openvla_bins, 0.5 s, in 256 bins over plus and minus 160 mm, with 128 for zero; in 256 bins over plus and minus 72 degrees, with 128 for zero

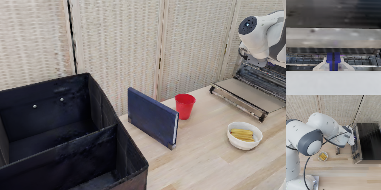R 549 -137 1057, 64 35 68, 54 43 -72, 0. Camera 560, 3 -86 -50

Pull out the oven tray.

149 137 149 129 129 127 0
